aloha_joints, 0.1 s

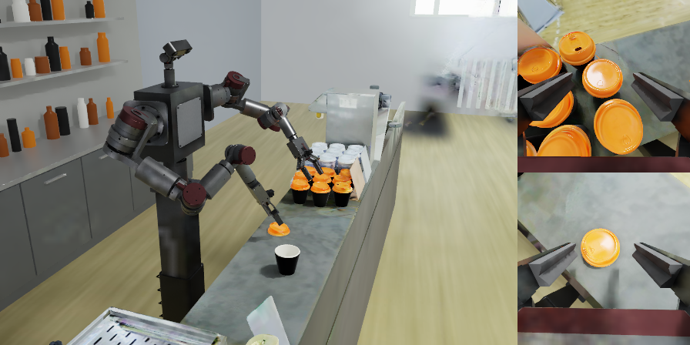R joints 151 -84 -128 -82 37 93 17, 419 -47 58, 37 34 -86, 68 -73 1, 81. L joints 34 45 -19 -119 -30 77 -71, 501 292 128, 61 -20 -77, -31 -95 0, 82. Camera 939 -1679 884, -32 88 -34, 94 34 0
[0.596, 0.786, -0.332, -2.079, -0.520, 1.339, -1.231, 0.99, 2.627, -1.461, -2.232, -1.429, 0.647, 1.619, 0.298, 0.98]

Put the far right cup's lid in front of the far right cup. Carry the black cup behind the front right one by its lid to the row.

[0.596, 0.786, -0.332, -2.079, -0.520, 1.339, -1.231, 1.00, 2.610, -1.486, -2.204, -1.423, 0.617, 1.621, 0.273, 1.00]
